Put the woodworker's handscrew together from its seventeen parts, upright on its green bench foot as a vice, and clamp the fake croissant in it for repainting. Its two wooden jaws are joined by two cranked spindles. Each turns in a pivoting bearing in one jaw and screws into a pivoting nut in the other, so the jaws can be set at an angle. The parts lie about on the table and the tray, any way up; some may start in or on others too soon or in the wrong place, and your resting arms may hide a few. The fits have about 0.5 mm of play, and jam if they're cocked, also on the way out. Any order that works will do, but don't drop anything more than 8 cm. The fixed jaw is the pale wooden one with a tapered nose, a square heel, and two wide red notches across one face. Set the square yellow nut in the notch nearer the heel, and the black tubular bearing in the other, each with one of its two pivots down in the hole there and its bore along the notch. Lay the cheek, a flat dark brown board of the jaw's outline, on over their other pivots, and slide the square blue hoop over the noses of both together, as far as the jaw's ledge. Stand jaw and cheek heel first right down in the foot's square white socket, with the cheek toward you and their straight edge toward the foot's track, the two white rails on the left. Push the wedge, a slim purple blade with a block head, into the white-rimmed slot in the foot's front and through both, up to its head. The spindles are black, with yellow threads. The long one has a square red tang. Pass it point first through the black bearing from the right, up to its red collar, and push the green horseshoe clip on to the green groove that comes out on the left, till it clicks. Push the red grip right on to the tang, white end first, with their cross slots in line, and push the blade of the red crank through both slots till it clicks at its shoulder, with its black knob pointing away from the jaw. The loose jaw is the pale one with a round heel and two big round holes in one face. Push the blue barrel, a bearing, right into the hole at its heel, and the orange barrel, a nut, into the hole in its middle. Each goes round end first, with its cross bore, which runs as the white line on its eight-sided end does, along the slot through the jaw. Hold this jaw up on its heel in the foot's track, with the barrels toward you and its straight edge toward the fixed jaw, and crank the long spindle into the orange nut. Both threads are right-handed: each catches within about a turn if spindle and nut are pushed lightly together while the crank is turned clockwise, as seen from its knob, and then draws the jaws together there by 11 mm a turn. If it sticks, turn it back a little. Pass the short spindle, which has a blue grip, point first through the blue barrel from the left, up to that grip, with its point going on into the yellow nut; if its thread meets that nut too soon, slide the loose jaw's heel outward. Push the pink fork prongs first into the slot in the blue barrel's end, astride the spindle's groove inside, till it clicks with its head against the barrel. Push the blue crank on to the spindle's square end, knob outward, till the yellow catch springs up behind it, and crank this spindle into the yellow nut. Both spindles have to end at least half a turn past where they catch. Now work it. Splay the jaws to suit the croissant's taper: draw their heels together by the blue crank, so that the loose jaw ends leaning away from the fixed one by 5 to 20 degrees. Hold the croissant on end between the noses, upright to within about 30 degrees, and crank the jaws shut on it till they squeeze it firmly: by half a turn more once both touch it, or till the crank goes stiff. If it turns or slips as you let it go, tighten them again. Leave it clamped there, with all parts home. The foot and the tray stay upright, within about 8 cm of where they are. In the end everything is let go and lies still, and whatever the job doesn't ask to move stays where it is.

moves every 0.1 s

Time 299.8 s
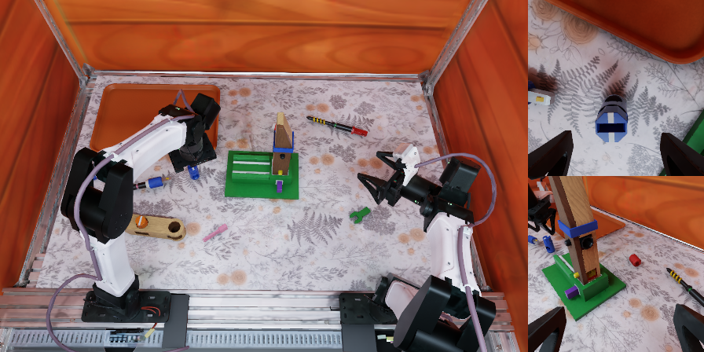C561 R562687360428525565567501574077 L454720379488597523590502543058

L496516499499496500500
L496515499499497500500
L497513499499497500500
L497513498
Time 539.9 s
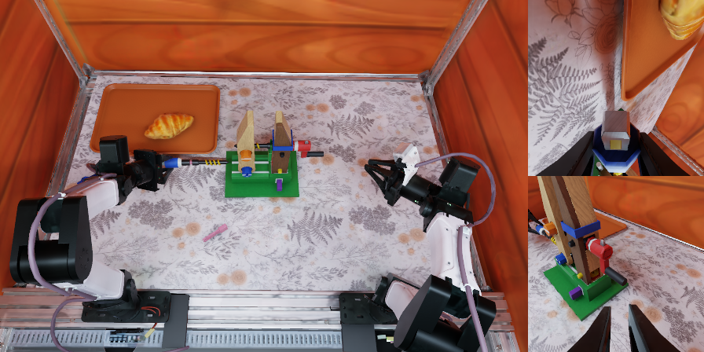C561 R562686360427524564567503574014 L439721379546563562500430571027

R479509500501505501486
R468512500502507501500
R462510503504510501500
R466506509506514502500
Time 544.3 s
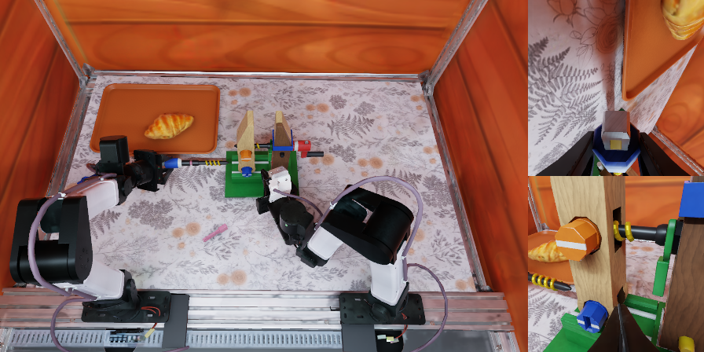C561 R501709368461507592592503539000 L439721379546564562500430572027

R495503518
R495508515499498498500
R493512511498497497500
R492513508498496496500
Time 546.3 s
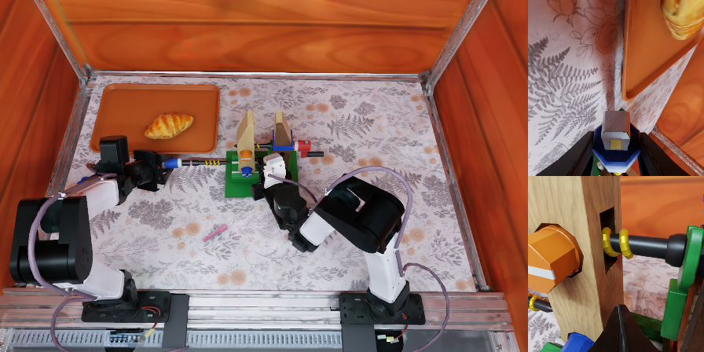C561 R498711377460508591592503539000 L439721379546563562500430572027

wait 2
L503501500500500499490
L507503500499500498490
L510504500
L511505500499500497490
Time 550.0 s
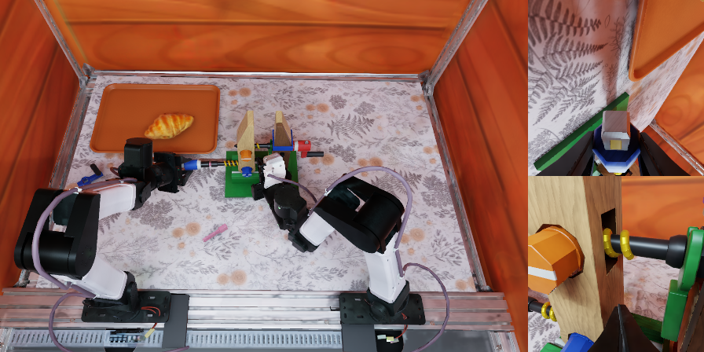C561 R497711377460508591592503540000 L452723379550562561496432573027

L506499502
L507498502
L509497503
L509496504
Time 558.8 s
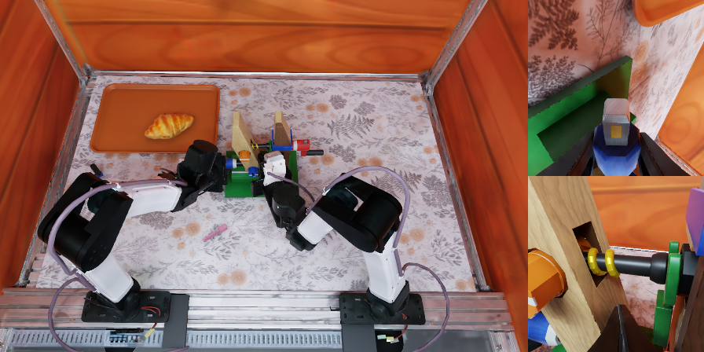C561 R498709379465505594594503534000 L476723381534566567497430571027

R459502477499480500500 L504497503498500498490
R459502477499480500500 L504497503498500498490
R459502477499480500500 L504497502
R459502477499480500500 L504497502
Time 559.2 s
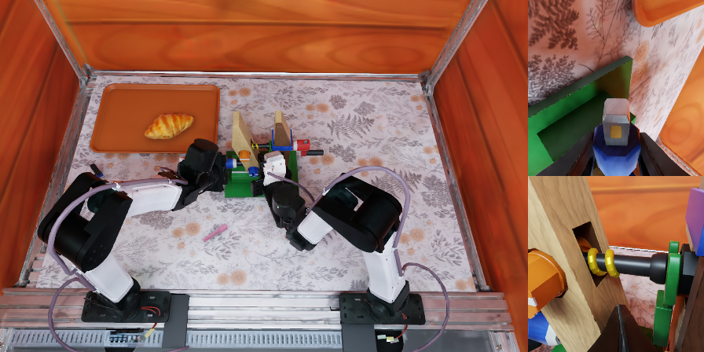C561 R498709379466505594594503534000 L476723381533567566497430572027

R459502476499480500500 L504497502500500497490
R459502476499480500500 L504497502
R459502477499480500500 L504497502
R459502477499480500500 L504497502
R459502477499480500500 L504497502
R468502480499483500500 L502498502503499498490
R477503483498486499500 L500499502507498500490
R479503484498486499500 L499500502505497501490
R482503485498487498500 L497500501504496501490
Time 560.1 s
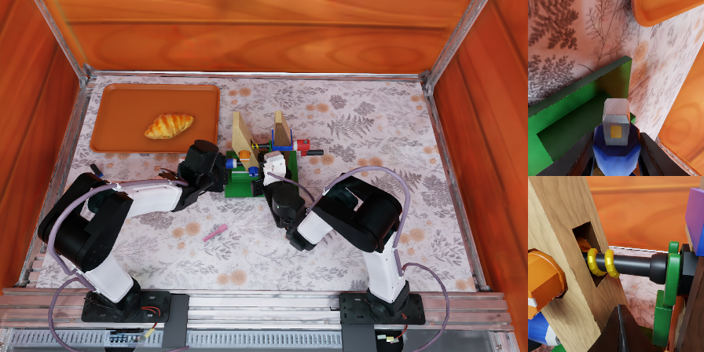C561 R498709379466505594594503534000 L476723381533566567497430571027

R476502482498485499500 L497500500496496501490
R470502479498483499500 L497499499489497501490
R464501477499481500500 L496499499496497501490
R460500475499479500500 L496499500504497500490
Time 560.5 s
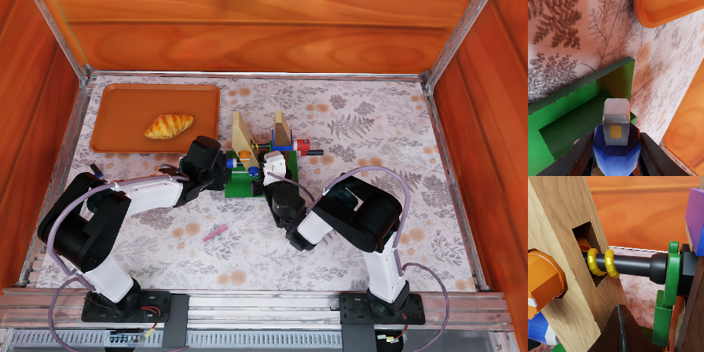C561 R498709379466505594594503534000 L476722381532570564498433574027

R460500475499479500500 L496499500508498499490
R456500473499477500500 L496499501507498499490
R453499472499476500500 L496498501505498500490
R451499471499475501500 L496497501504498500490
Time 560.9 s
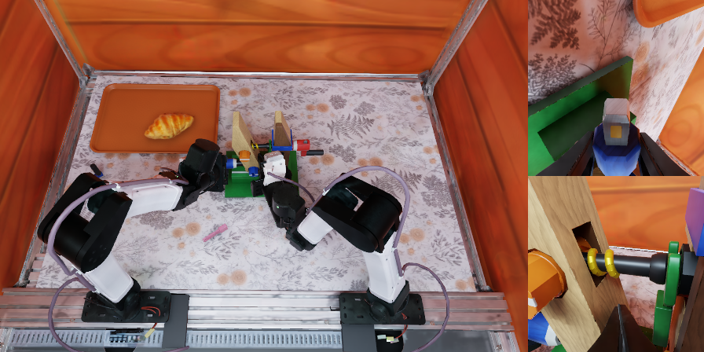C561 R498709379466505594594503534000 L476723380532567566496431572027

R450499470499475501500 L496498501504498500490
R449499470500474501500 L496498502497498500490
R447499469500474501500 L495498502490499500490
R447499469500474501500 L496499501497499500490
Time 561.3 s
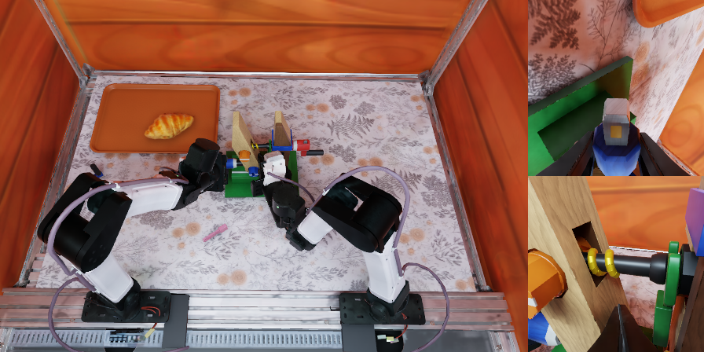C561 R498709379466505594594503534000 L476723381532568565497432573027

R448499469500474501500 L496500499505498499490
R448499469500474501500 L496500499508498499490
R448499469500474501500 L496499500508498499490
R448499469499474501500 L496498501502498500490
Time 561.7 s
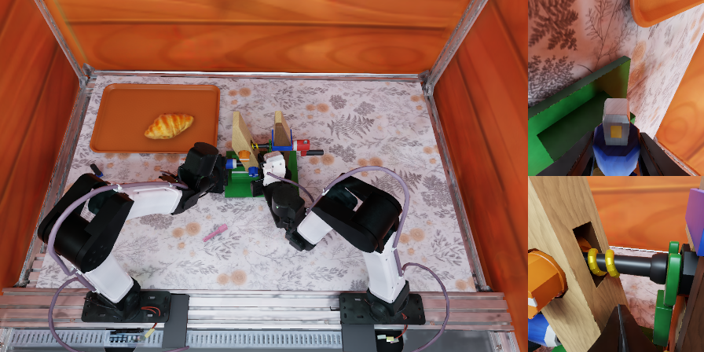C561 R498709379466505594594503534000 L476723380533564569496428569027

R448499469499473501500 L496498501496498500490
R448499469499473501500 L496498501495499500490
R448499469499473501500 L496498501495499500490
R448499469499473501500 L496498501496499500490
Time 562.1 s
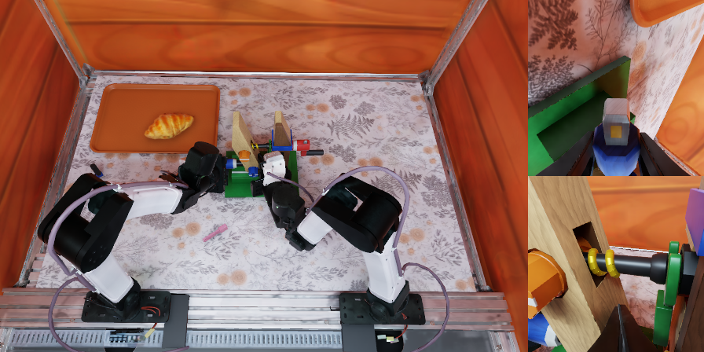C561 R498709379466505594594503534000 L476723380532565569496428570027

R448499469499473501500 L496498501497499500490
R448499469499474501500 L496498501497499500490
R448499469499474501500 L496498501497499500490
R448499469499473501500 L496498500497499500490
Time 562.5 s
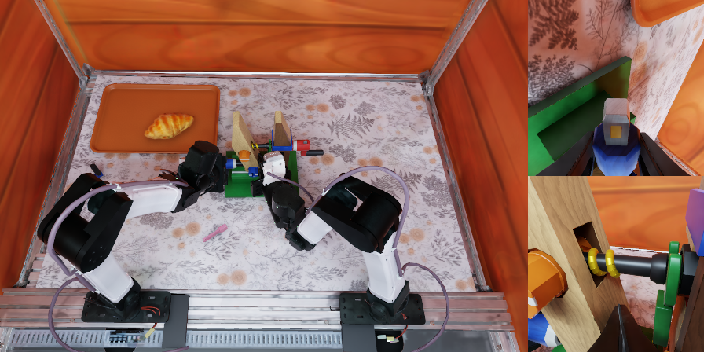C561 R498709379466505594594503534000 L476723380533566567497430571027

R448499469500473501500 L496498500
R448499469500474501500 L497498500
R448499469499474501500 L498499501
R449499469499474501500
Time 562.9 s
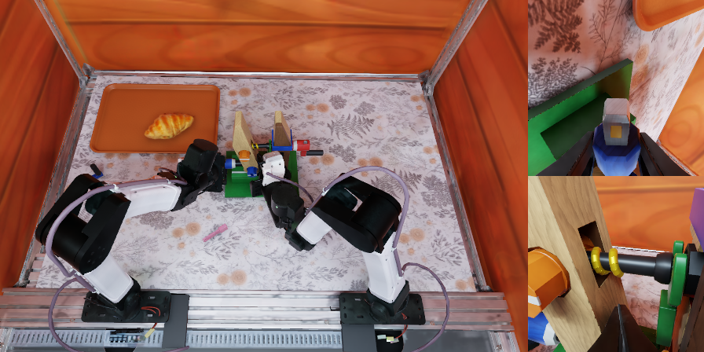C561 R498709379466505594594503534000 L475722380532568566497431572027

R450499469500474501500
R450498469500474501500
R450498469500474501500
R450498469500474501500
R450499469500474501500
R450499469500474501500
R461500475499478500500 L500499502504498500490
R472501480498483499500 L499500503507498501490
R475502481498484499500 L499500503506497502490
R478502483498486498500 L499501503504497503490
R471501479498483499500 L500500501497497502490
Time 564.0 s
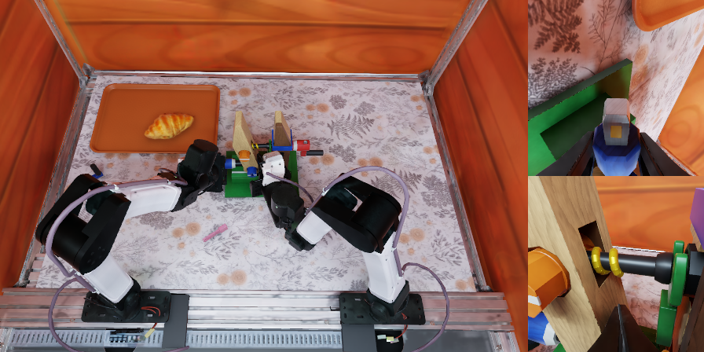C561 R498709379466505594594503534000 L475722380532567567496430572027

R464500476499480499500 L501500500490498502490
R458499473499478500500 L501499500497498502490
R454498471499476500500 L501499501506499501490
R453498470499475500500 L500500502510499500490
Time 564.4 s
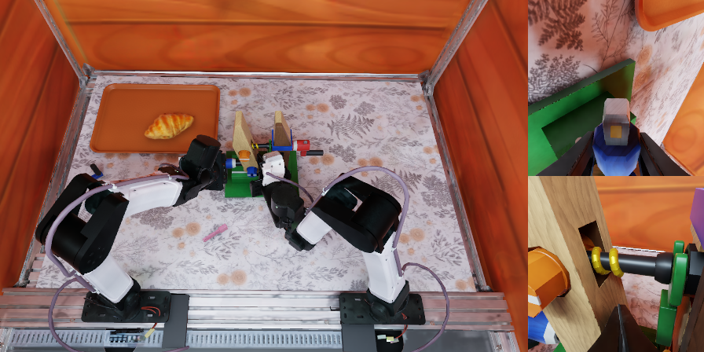C561 R498709379466505594594503534000 L476722380530570564497433574027

R449497468500474501500 L501500502509499500490
R446496466500472501500 L501499502507499500490
R444496465500471501500 L501499502506499500490
R443496464500471501500 L501499503506499500490
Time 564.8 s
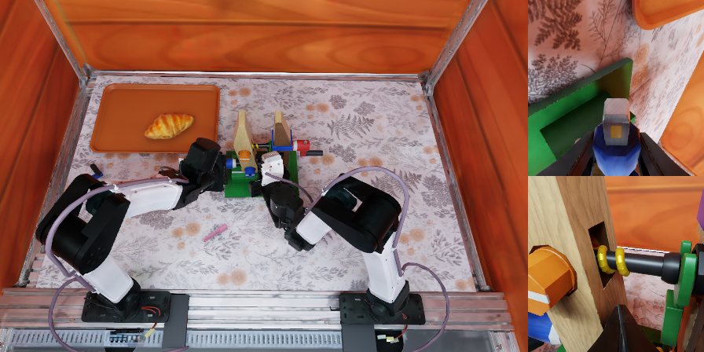C561 R497709379465505593594503535000 L476722380531568566497431573027

R443495464500471502500 L501499503499499500490
R442495463500470502500 L501500503491499500490
R442495463500470502500 L502500502498499500490
R443495463500471502500 L501501501507499499490
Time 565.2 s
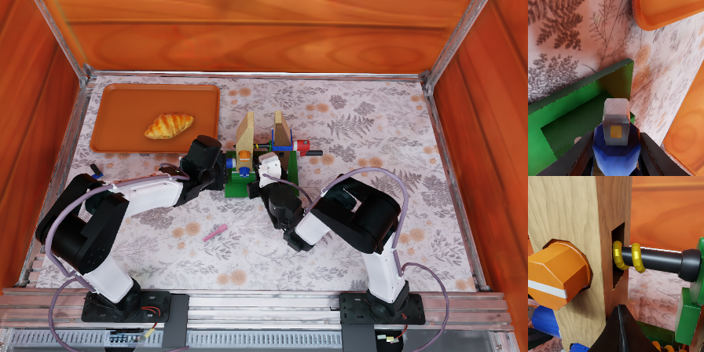C561 R495710378462506592593502538000 L476722380530570564498433574027

R449494467501473502500 L502501501510499498490
R450494467501473502500 L502500501511499498490
R450494467501473503500 L502500501503499499490
R450494467501473503500 L502500502497500499490
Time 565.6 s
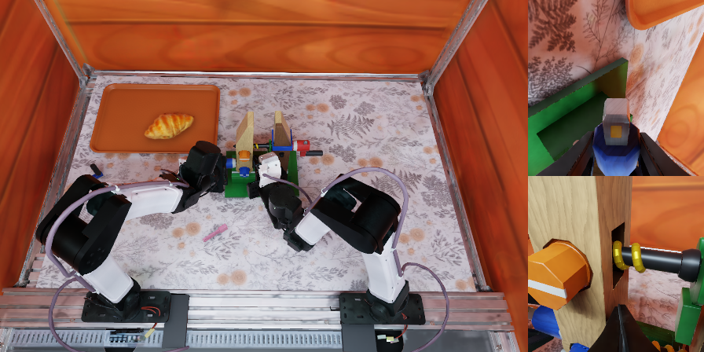C561 R495710378462506592593502538000 L476722380530566569497428570027

R449494467501473502500 L502500501497500499490
R449494467501473502500 L502500501497500499490
R450494467501473503500 L502500501
R450494467501473502500 L502500501
R449494467501473502500 L502500501
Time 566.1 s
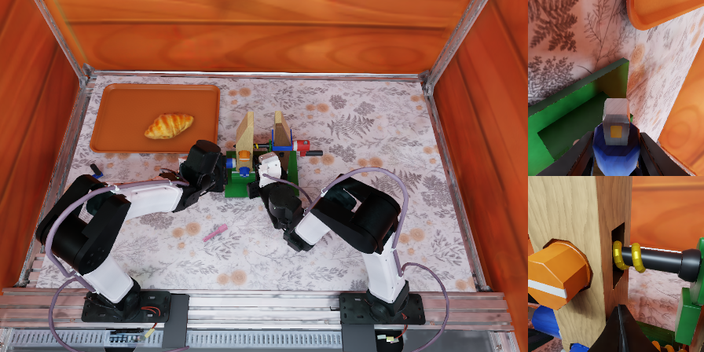C561 R495710378462506592593502538000 L476722380530567568498429571027

R449494467501473502500 L502500501
R450494467501473503500 L502500501
R450494467501473503500 L502500501
R450494467501473502500 L502500501
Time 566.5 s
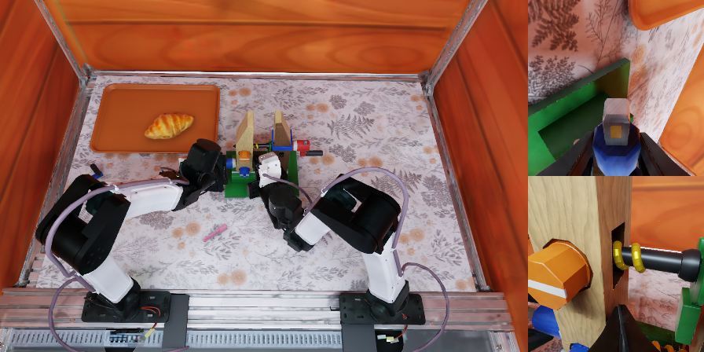C561 R495710378462506592593502538000 L476722380530568567497430572027

R450494467501473502500 L502500501
R450494467501473503500 L502500501
R454494470501476502500 L501500501
R459495473501478502500
R465495477501481502500
R470496480500484501500
R470496480500484501500
R474497483500486501500
R477497485500488501500
R480498487500489501500
R481498488500490501500
R484498489500492501500
R486498491500493501500
R489499493500494501500
R490499493500495500500
R489499493500495501500
R489499493500495501500
R489499493500495501500
R489499493500494501500
R489498493500494501500
R490499493500495500500
R490499493500495500500
R490499493500495500500
R490499493500495501500 L500499500500500500528
R490499493500495500500 L500499500500500500528
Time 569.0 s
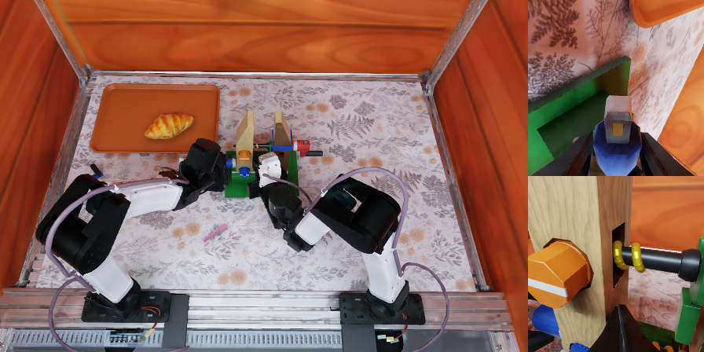C561 R495710378462506592593502538000 L476722380531568567497431572030

R490499493500495500500 L499500500500500501524
R490499493500495500500 L490508498499498507500
R490499493500495501500 L486513495498497509500
R490499493500495501500 L486513495498497509500
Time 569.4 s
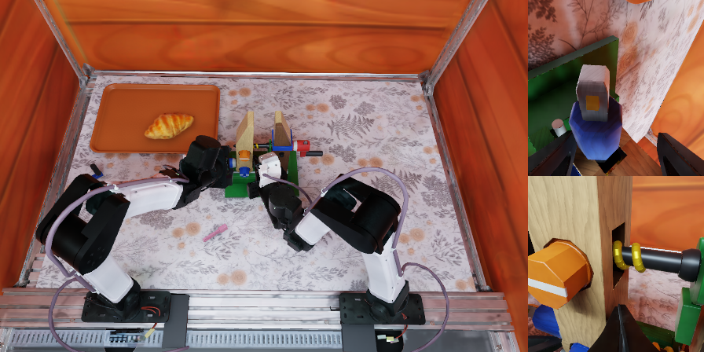C561 R495710378462506592593502538000 L480718382537564567493429571054

R490499493500495500500 L487513495498497508500
R490499493500495500500 L488513495497498507500
R490499493500495500500 L490511494497499506500
R490499493500495500500 L493510495498500505500
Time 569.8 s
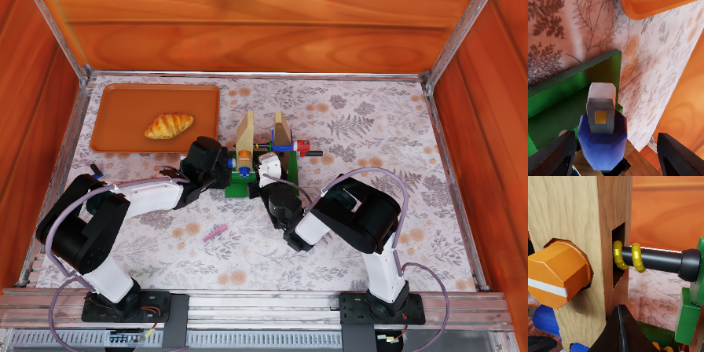C561 R495710378462506592593502538000 L477720381532566568495430571054

R490499493500495501500 L495507496498501503500
R490499493500495500500 L498505497
R490499493500495500500 L499502498
R490499493500495500500
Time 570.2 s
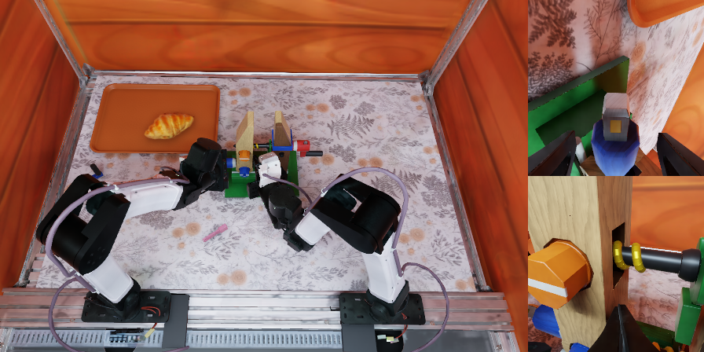C561 R495710378462506592593502538000 L476721380530568567497430572054

R490499493500495500500
R490499493500495500500
R490499493500495500500
R490499493500495501500
R490499493500495500500 L502499500
R490499493500495500500 L502499500
R490499493500495500500 L502499500
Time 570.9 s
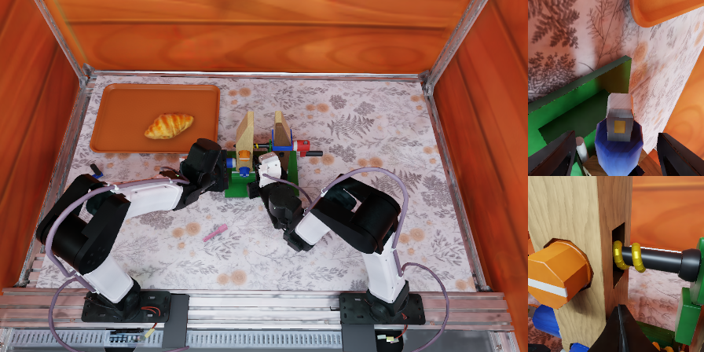C561 R495710378462506592593502538000 L476722380531568566498431572054

R490499493500495500500
R490499493500495500500
R490499493500495500500
R490499493500495500500
R492499489500495501500 L498495497
R495499485500495501500 L497492494
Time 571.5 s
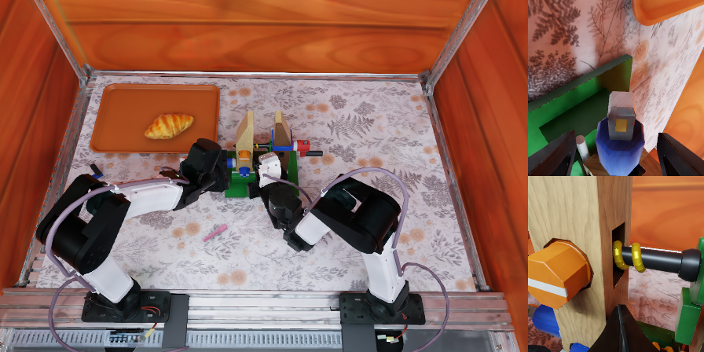C561 R495710378462506592593502538000 L476722380531568566498431573054

R501498475500494501500 L493486486501500501500
R507498465500494501500 L489477480502501501500
R520492462500493500500 L489475478504505503485
R534480470501495502500 L491479478505510506485
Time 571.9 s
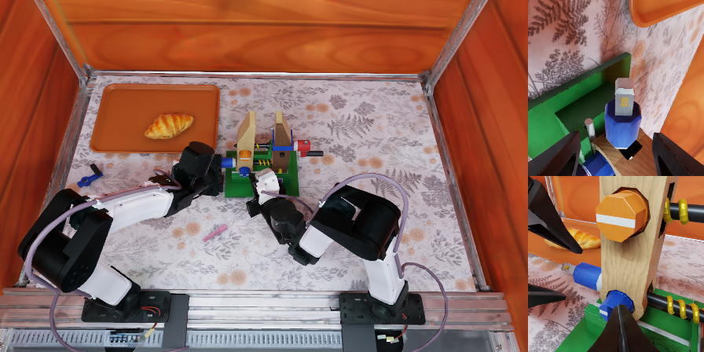C561 R493714365451512586587500550000 L473717375532567567500430571044

R541473490503502505500 L494490483503509507492
R548472501503503504500 L496497485503511508500
R553477505501502502500 L497498487504513508500
R562479504500501500500 L497496486505515509500
